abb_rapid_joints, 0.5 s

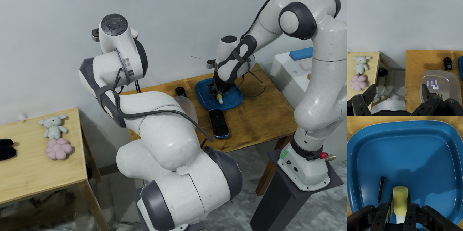R joints 12 22 7 -138 -6 159 29, 462 -135 18, 0 0 -100, -8 -100 0, 26. L joints 5 -65 6 -162 1 126 7, 354 361 413, 50 0 -87, 2 -100 1, 87. Camera -513 416 1164, 61 -19 -77, -30 -95 0
T_ROB_R: MoveAbsJ [12.3,21.9,6.6,-138.3,-6.1,159.4,28.8], vmax, fine, tool0;
T_ROB_R: g_MoveTo 26.4;
T_ROB_L: MoveAbsJ [4.9,-64.5,5.5,-161.6,1.1,126.4,6.9], vmax, fine, tool0;
T_ROB_L: g_MoveTo 87.1;

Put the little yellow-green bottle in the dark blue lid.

T_ROB_R: MoveAbsJ [12.1,20.8,6.4,-139.9,-5.8,160.0,27.2], vmax, fine, tool0;
T_ROB_R: g_MoveTo 42.7;
T_ROB_L: g_MoveTo 87.8;
